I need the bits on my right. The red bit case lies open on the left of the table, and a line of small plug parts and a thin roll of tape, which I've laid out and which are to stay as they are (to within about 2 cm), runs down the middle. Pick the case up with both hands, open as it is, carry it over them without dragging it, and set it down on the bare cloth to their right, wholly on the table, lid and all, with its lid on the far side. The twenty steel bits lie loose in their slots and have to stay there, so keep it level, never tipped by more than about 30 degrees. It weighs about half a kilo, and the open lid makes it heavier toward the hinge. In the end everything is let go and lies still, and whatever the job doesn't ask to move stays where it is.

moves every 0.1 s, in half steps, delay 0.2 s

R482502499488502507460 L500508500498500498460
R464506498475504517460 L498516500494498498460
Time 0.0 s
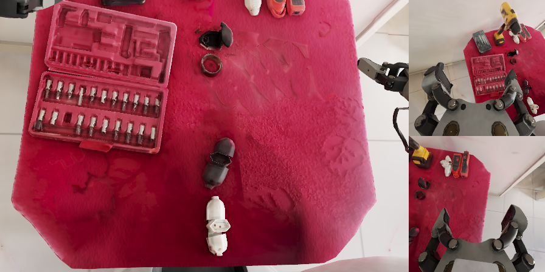C571 R608637332486559579598498519121e622631211 L462603330521560577597499475121e442610219

R438500502477504519460 L498530502490498495460e475476490
R428500504479504517460 L498536502488498493466e467470488
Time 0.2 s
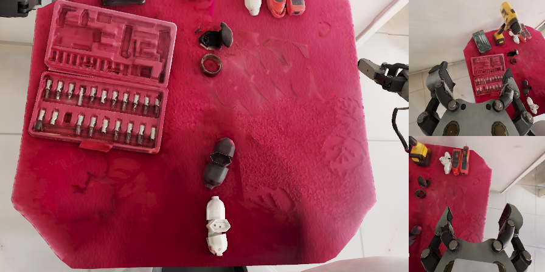C571 R607639331485564575598503517099e620631213 L462603330521560577597498475100e442610219

R428500502481500513466e481500545 L494538500488498497477
R430500502483502513481e485498545 L496540500486498495489
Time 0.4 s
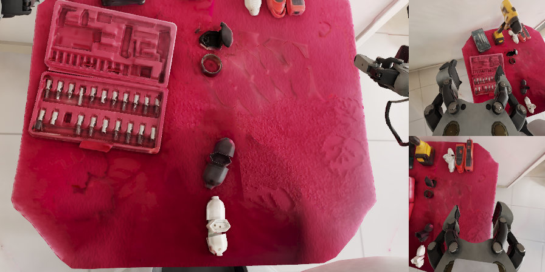C571 R601639331482569570598510515071e617632218 L462606331522562575597495476073e440608218

R428504500481502513494 L496544500486498493500e482480499
R432504500481502513500 L496538502488498493500e476476497
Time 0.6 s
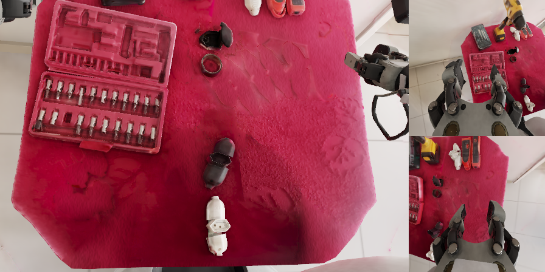C571 R594640331479573565598516513047e615632223 L461610331522565573597493477057e438607217

R432502502481504513500 L494542500486498495500
R426502500479504513500e588476573 L496546500484498495500
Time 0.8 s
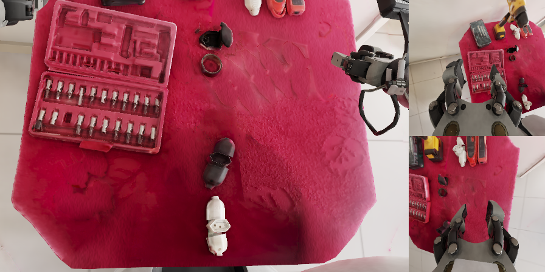C571 R587641331477577560597521511044e613632227 L461613331524567570597489478056e436605217

R442506500484500507500 L496540502486498495500
R452508503484502503500 L496538502488498493500e486482505
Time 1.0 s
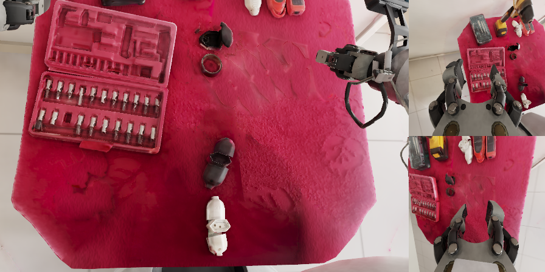C571 R579641330472579554595529506044e615630232 L461618331524570567597486479056e435604218

R434508498479504511500e532468568 L496542502486496493500e484480507
R444504503484502507500 L492542500486496495500
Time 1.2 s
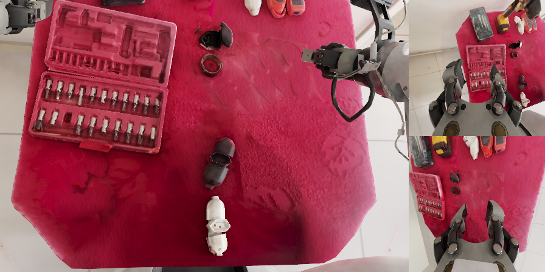C571 R573642330470582549595532503044e622628239 L461621331526572564597483480056e435603218

R444504503483504509500 L496540502486498495500
R430504500479504513500 L496540502486498493500
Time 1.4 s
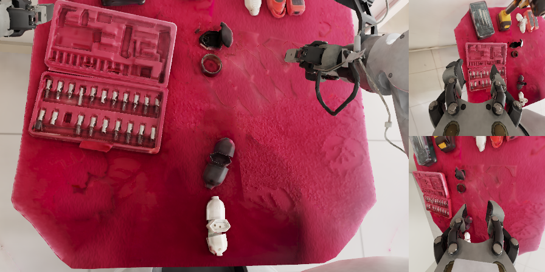C571 R567643329468584543593536500044e625625245 L460626331526575561596480482056e433602219

R434504498481502511500 L498536502488498493500e491488511
R434504500492502504500 L500538502488498493500e489486513
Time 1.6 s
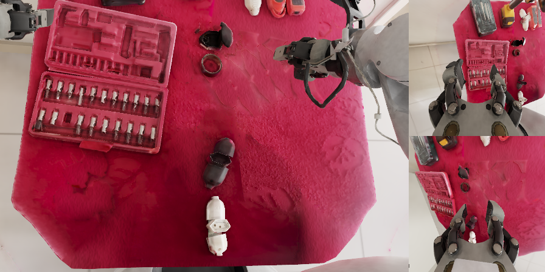C571 R561644329465586538592540495044e624623249 L459629331527577557596478484056e433602220

R428506500 L494542502486498495500
R430504496 L496538502486498493500
